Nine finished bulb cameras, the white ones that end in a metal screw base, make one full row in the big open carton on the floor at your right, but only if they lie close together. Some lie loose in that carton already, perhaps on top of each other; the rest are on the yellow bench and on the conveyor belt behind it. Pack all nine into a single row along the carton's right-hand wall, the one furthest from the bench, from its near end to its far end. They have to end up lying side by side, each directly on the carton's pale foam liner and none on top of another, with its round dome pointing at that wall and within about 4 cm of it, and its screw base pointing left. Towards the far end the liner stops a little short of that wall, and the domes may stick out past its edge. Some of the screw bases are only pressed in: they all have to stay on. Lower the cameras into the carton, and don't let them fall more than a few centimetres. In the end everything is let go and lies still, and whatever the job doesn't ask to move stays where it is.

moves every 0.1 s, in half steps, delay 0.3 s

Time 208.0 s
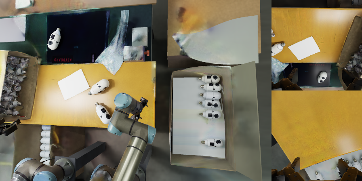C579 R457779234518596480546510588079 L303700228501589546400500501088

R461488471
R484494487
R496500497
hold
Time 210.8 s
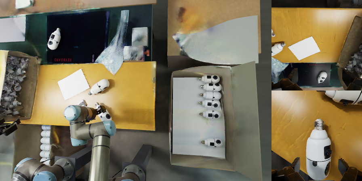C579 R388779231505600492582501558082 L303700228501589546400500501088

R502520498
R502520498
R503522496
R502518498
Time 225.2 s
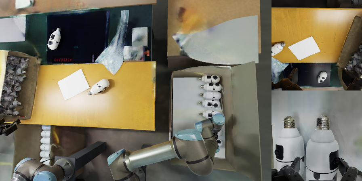C579 R585894189508590458501542591078 L303700228501589546400500501088

R501498470
R503498470
R504498468
R503496470
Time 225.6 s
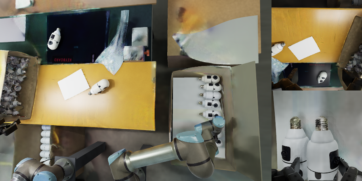C579 R584893184508590458501542591078 L303700228501589546400500501088

R501496470
R501496470
R502498468
R503498470
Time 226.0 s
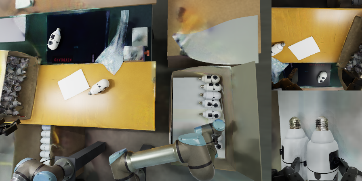C579 R584893179508590458501542591079 L303700228501589546400500501088

R504498480
R503490496
R503480509
R502474511
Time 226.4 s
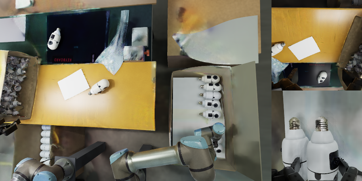C579 R584894174508590458501542591079 L303700228501589546400500501088

R503474509
R503476507
R503474509
R501474508
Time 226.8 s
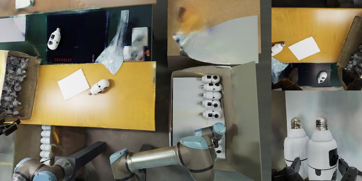C579 R585891174508590458501542591079 L303700228501589546400500501088

R501474508
R501474508
R503474509
R501482504
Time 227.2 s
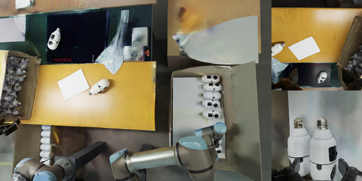C579 R585886176508590458501542591079 L303700228501589546400500501088

R502492502
hold
hold
hold
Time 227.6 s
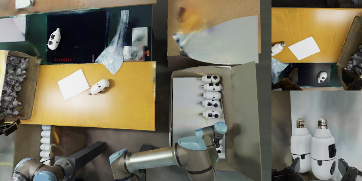C579 R585883177508590458501542591079 L303700228501589546400500501088

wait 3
R501488516500498500500
R493458560505494497500
R477414626507490495500
R446368689512486492500
R407332735516484493500
R427384660511488496500
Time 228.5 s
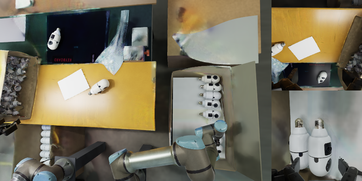C579 R584878183510591459499541591079 L303700228501589546400500501088

R394368670513488496500
R339340693515484497500
R353356671515486497500
R324354651514484499500
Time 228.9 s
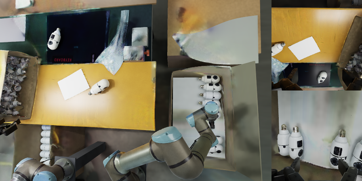C579 R571854218517593467493534594079 L303700228501589546400500501088

R273340642516482501500
R295356626514484501500
R287366588514486502500
R255364562513486506500
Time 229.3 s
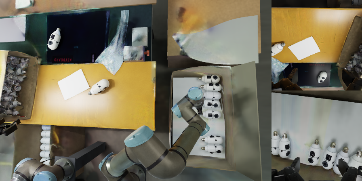C579 R542827248521595478484525595079 L303700228501589546400500501088

R281376552513486504500
R303396520511488506500
R301404499509488506500
R251380486511484508500
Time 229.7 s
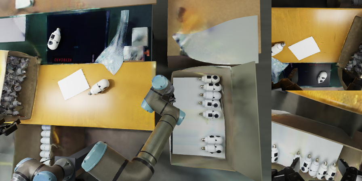C579 R498799266521597490474515595079 L303700228501589546400500501088

R318414471507488507500
R389450474505492505500
R453480488
R489498496
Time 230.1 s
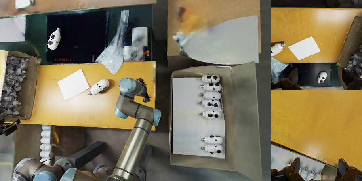C579 R461780266517598498466508594079 L303700228501589546400500501088

hold
hold
hold
R474502512500498500500
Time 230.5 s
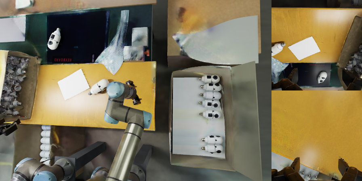C579 R451775264516599500464506593079 L303700228501589546400500501088

R399504541502492502500
R299506567503484507500
R215510571504478511500
R298508541503484507500
R293510520501486506500
R300510503499486506500
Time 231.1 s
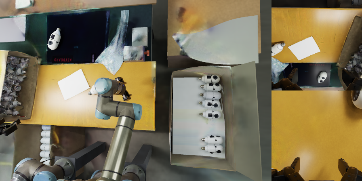C579 R429776272513599502458504591079 L303700228501589546400500501088

R287510498501486508500
R402506493499494504500
R476502498
hold
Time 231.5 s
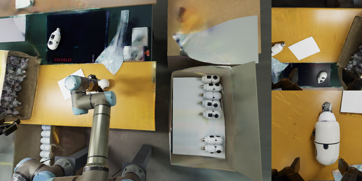C579 R388777276508600504449501586079 L303700228501589546400500501088

hold
hold
hold
R502510500500500500509
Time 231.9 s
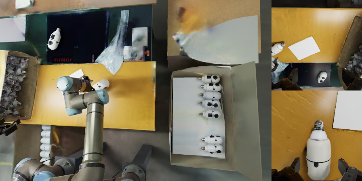C579 R380778275507600504448500585079 L303700228501589546400500501088

R504516503500500500509
R504524503500500500509
R504524501
R502524500
R504524501
R502526500
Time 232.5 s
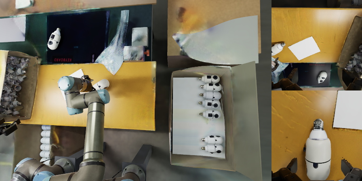C579 R381780276507600504448500585088 L303700228501589546400500501088

R502526498
R502522498
R502520498
R502518500
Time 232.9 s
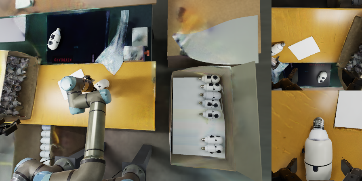C579 R381784276507600504448500585088 L303700228501589546400500501088

R500518500
R502516498
R502516498
R502514498
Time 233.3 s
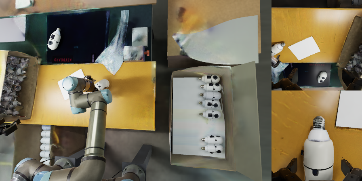C579 R382788277507600504448500585088 L303700228501589546400500501088

R500514498
R500512498
R500510498
R500510498
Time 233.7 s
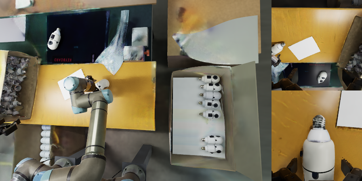C579 R382790277507600504448500585088 L303700228501589546400500501088

R500508498
R500508498
R500508498
R502508498
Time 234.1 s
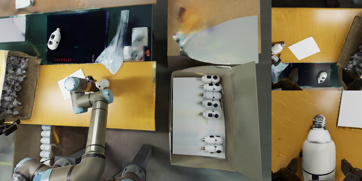C579 R382791277507600504448500585088 L303700228501589546400500501088

R502508498
R502508498
R500508498
R500508498
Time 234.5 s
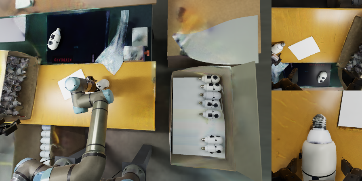C579 R382792277507600504448500585088 L303700228501589546400500501088

R500508498
R500508498
R500508498
R500508498
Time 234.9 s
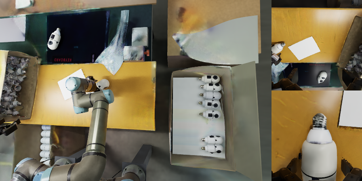C579 R382793277507600504448500585088 L303700228501589546400500501088

R500506498
hold
hold
hold
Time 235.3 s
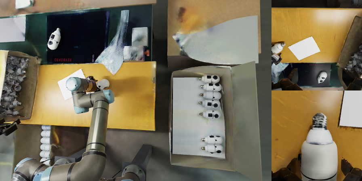C579 R382794277507600504448500585088 L303700228501589546400500501088

R500502500500498500460
R500500500500498500460
R500500500500500500460
R500500500500500500460
R500500500500500500460
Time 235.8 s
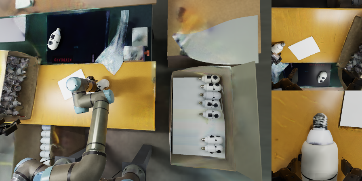C579 R382795277507600504447500585080 L303700228501589546400500501088

R500500500500500500460
R500500500500500500460
hold
hold
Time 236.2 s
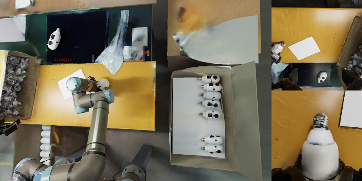C579 R382795277507600504447500585069 L303700228501589546400500501088

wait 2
R500488500
R500478500
R500466500
R499462504
R499462504
R499462504
R499474504
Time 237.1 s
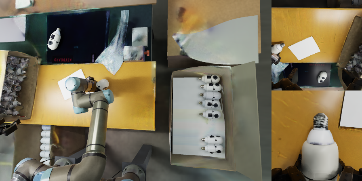C579 R382792276507600503447501585069 L303700228501589546400500501088

R499484504
R499494504
R499494504
R499494504
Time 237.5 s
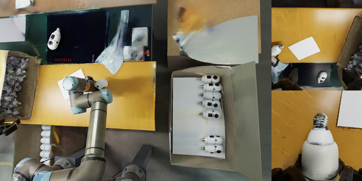C579 R382787276507600504447501585069 L303700228501589546400500501088

R499494504
R499496504
hold
hold
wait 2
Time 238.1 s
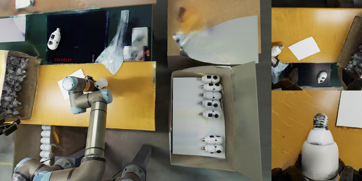C579 R382786277507600504447500585069 L303700228501589546400500501088

R526500505498502498490
R597502515495508493490
R697502523488516488490
R786502513480522484490
R705504500484516489490
R727500478482516489490
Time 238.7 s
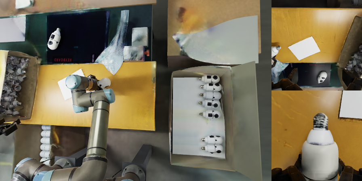C579 R392786278510599502450503586069 L303700228501589546400500501088

R759500449477520490490
R732498454479518492490
R705498433478516496490
R696494417478516498490
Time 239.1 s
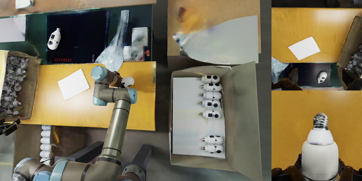C579 R436786278517598490460517590069 L303700228501589546400500501088

R733494393476520498490
R640496422484512499490
R560500460492504501490
R512500488
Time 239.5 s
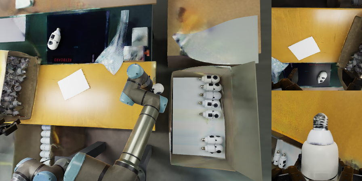C579 R478786265518595474472531591069 L303700228501589546400500501088

hold
hold
hold
hold
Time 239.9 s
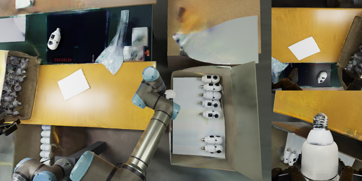C579 R491785258517593468475535590069 L303700228501589546400500501088

R512510500
R548536505500504500490
R603574506498506500490
R658616502498510500490
R700652483498512500490
R727684456498514498490
R738710421496516497490
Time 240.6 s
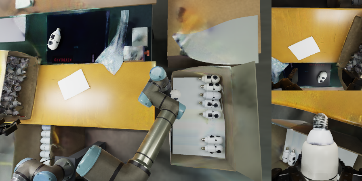C579 R502793259516593467478536591069 L303700228501589546400500501088

R653642438496510499490
R645652414496510501490
R653674383496512499490
R635656392496512499490
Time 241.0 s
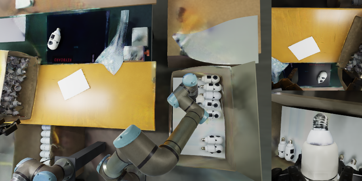C579 R542825250514592465486537592069 L303700228501589546400500501088

R609650381496510499490
R598658363496510501490
R586640373496510501490
R559624385496510501490
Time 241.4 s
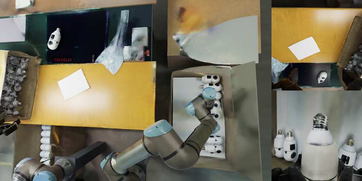C579 R566852233512592462492539592069 L303700228501589546400500501088

R547616386496508499490
R549634364496510499490
R521584414
R507540461
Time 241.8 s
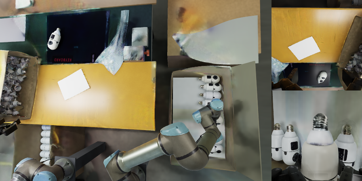C579 R580876211510591459497541591069 L303700228501589546400500501088

R500512490
R498504498
R498504498
R498504498
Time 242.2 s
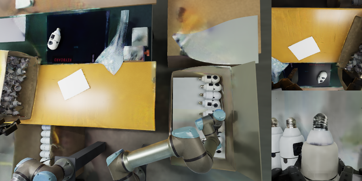C579 R585890196508590458501542591069 L303700228501589546400500501088

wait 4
R500504498
R501510496
R499514496
R499512496
R499510496
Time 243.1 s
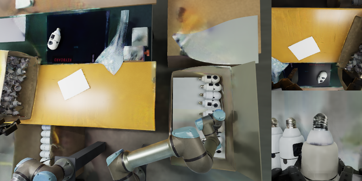C579 R585891196508590458500542591069 L303700228501589546400500501088

R501508496
R501510496
R500508498
R500508498
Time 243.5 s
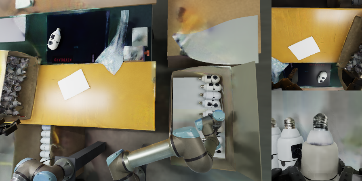C579 R585893195508590458500542591069 L303700228501589546400500501088

R500506498
R500504498
R500504498
R500504500
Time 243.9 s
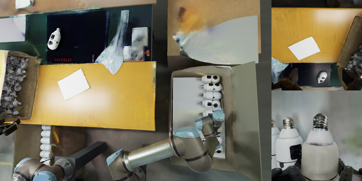C579 R585894195508590458500542591069 L303700228501589546400500501088

R500506500
R500506500
R500506500
R500506500
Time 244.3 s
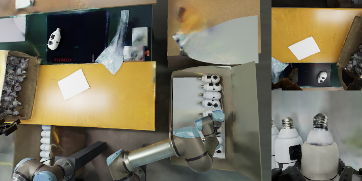C579 R585895195508590458500542591069 L303700228501589546400500501088

R500506500
R500506500
R500506500
R498506500
